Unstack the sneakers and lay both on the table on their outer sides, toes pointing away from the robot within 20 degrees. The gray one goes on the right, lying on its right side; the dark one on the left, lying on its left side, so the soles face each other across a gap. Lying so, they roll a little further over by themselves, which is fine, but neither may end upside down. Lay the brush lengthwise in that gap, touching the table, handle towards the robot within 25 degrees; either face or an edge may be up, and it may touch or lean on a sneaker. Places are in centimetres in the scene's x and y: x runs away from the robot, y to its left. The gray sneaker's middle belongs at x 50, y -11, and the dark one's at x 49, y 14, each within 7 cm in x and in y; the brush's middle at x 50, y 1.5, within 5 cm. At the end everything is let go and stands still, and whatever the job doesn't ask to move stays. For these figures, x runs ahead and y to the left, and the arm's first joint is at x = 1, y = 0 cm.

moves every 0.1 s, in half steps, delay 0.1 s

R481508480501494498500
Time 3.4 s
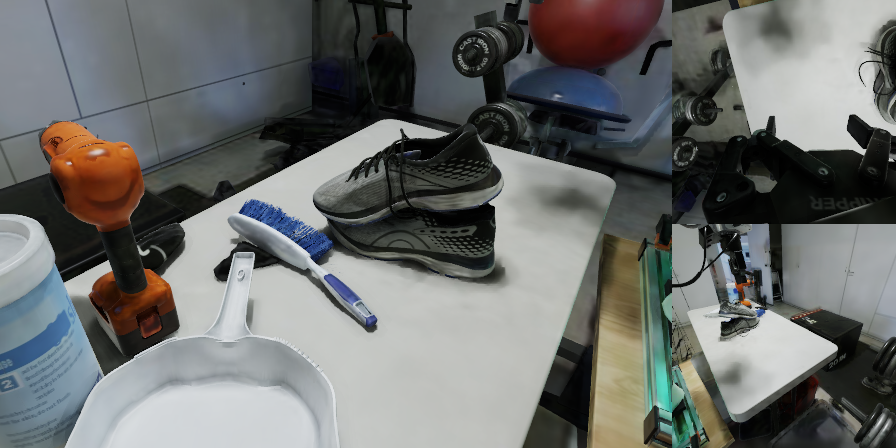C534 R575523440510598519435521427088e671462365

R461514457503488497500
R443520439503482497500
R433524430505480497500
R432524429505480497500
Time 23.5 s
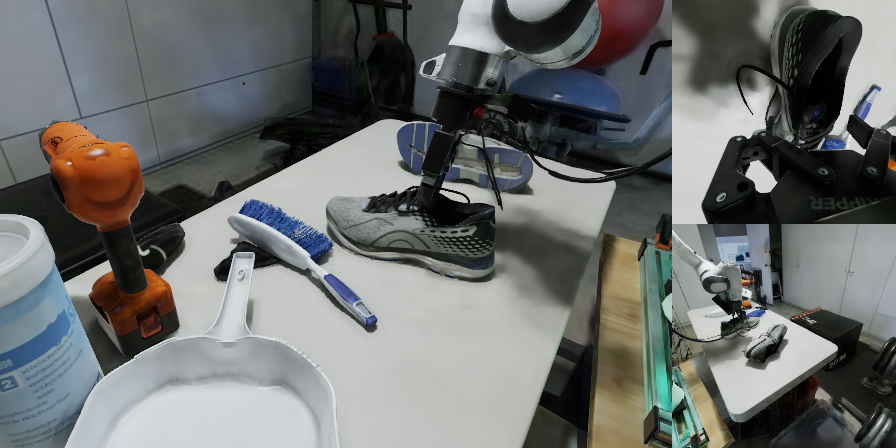C534 R538586395476594475464467413089e647462377

R487528488498496506500
R487526488
R489526488
R491524489
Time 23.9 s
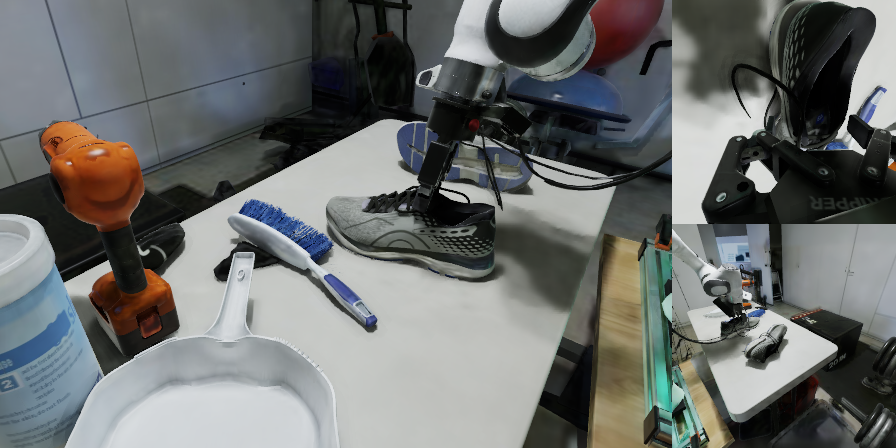C534 R537589394476594475464467412089e644462378

R491522489
R491520489
R490514491497498503460
R492510491497498503460
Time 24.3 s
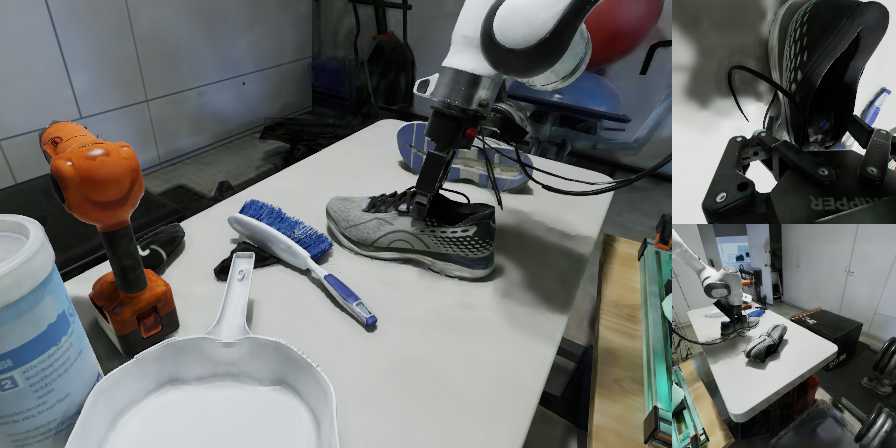C534 R536592394476594475465467412087e642463379

R492506493497498503460
R496506499499498504460
R496506499499498504460
R496506499499498504460
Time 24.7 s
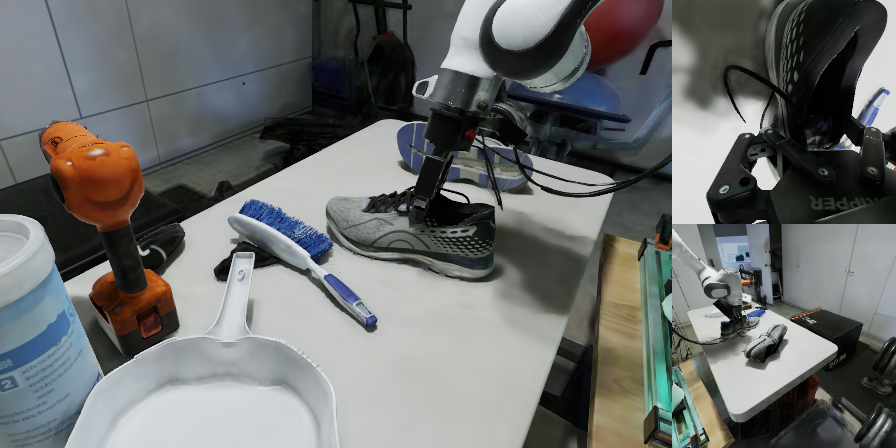C534 R536592393476594475465467412077e642463379

R496506499
R496506499
R496506499
R496506499
R496506499
R496506499
R496506499
R496506499
R496506499
R496506499
R496506499
R496506499
R496472501502498501490
R496438501504500499490
R497408503517502493490
R499380502529504488490
R505386504536506484490
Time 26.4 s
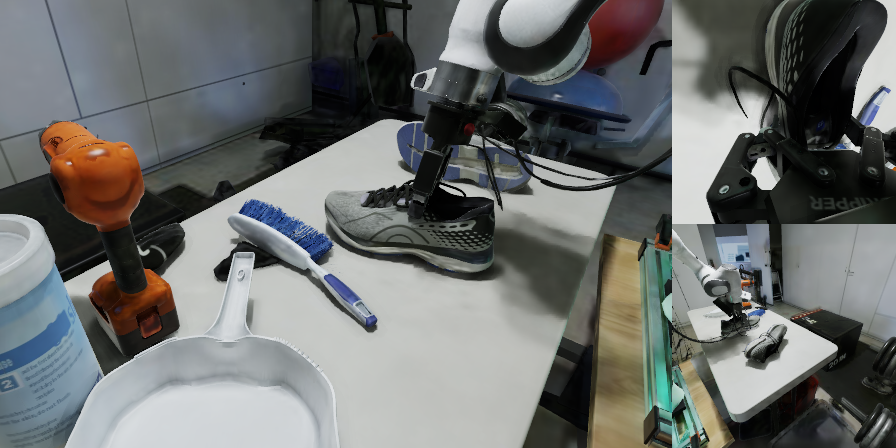C534 R535588394478595479465472411077e644462378

R512404508541510481490
R520434518544512478490
R521456527547512475490
R519470533547512475490
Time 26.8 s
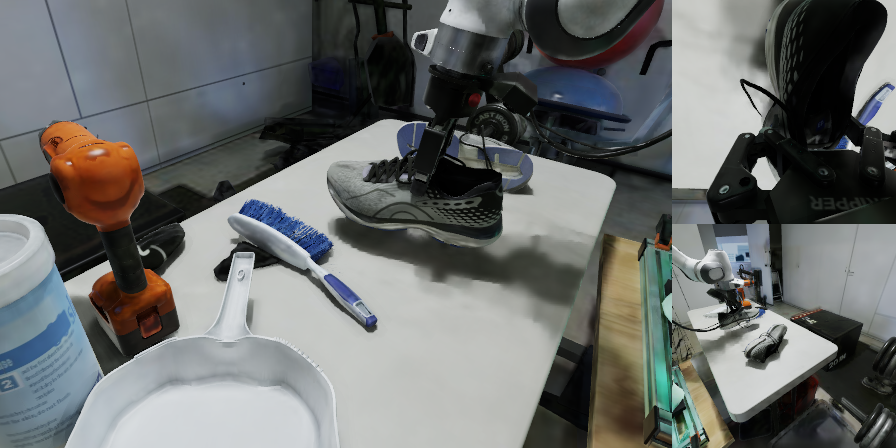C534 R535577394486599500461495408077e650461373

R515474534549514475490
R510478535549514475490
R506480535549514475490
R504482537549514475490
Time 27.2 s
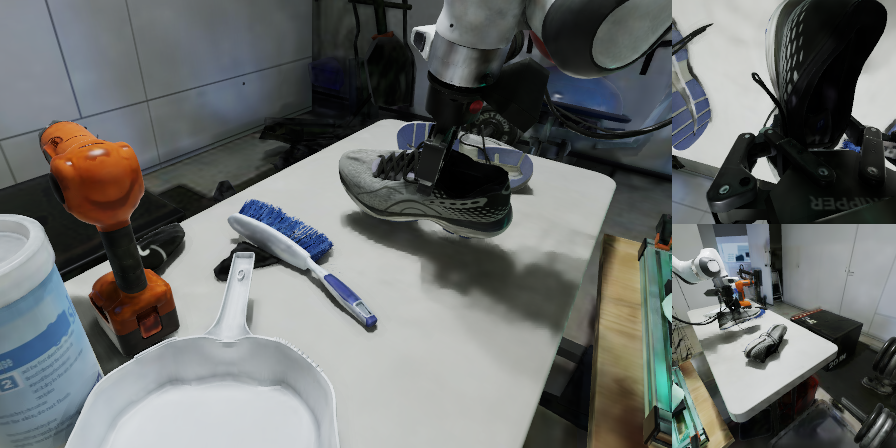C534 R539576397498597525459522412077e648462372

R503482539551514476490
R501482538551514476490
R499484537551514476490
R498486533551514476490
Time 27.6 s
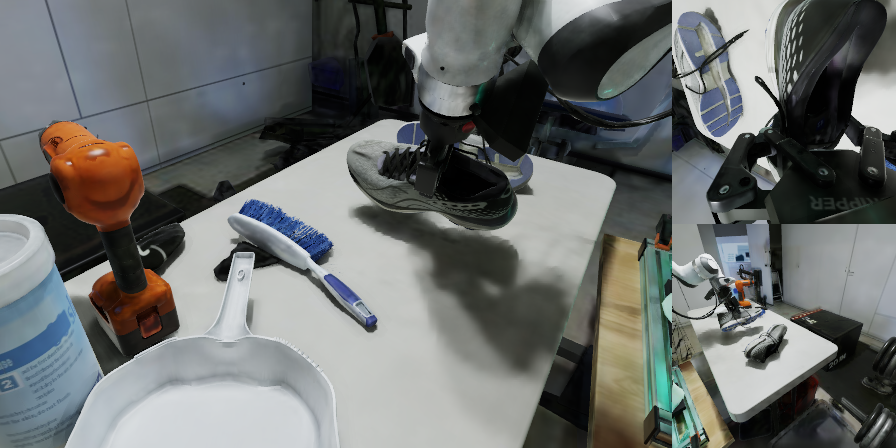C534 R541576401511587548459548422077e640463374

R499488531552514474490
R498494527554514474490
R497500524553514476490
R492518519551512478490
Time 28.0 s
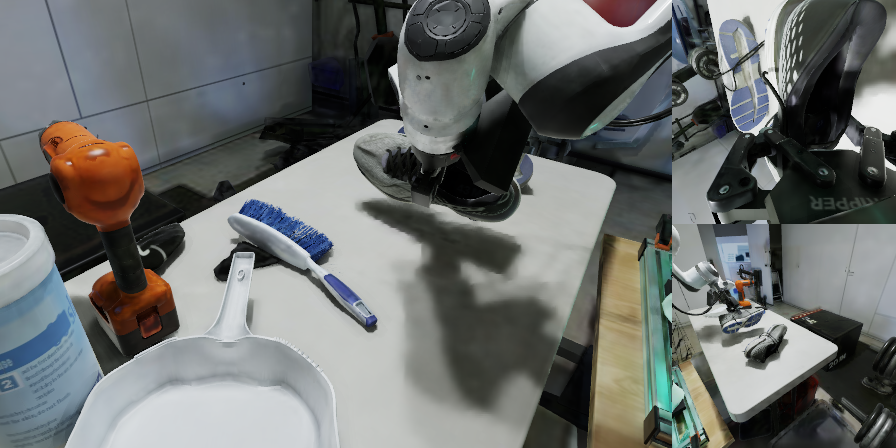C534 R543577404523571567464570439077e628467377

R492526514544512480490
R490528512538512484490
R490518514531510488490
R492508514523508492490
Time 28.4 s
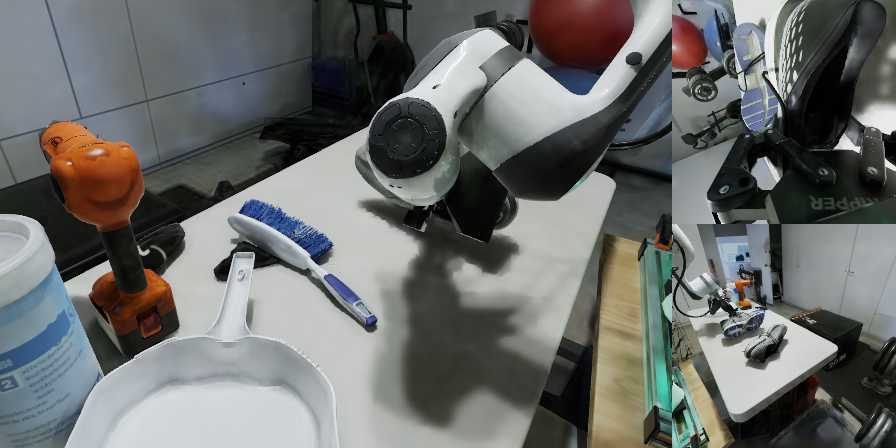C534 R543585405531555578469583454077e614475380

R492496514518508495490
R494488513514506496490
R497484511514506496490
R497490511512504495490
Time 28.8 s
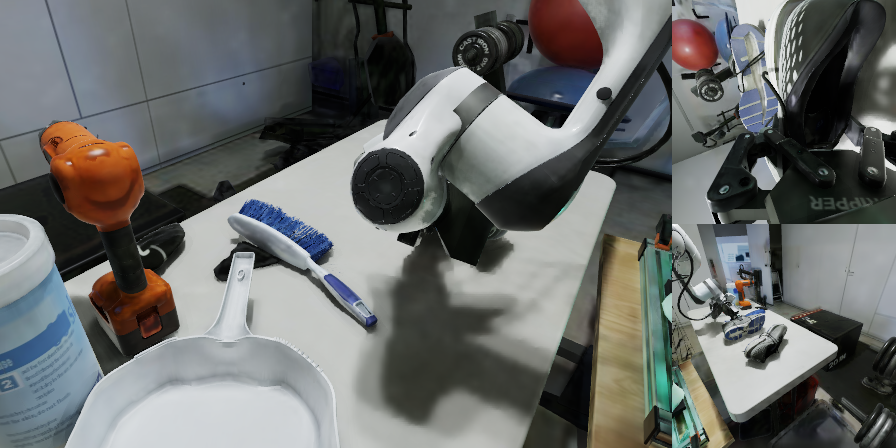C534 R543589405533550580470586459077e607480380

R496494513511504497490
R498500514511504497490
R498498514509504497490
R497498516507504496490
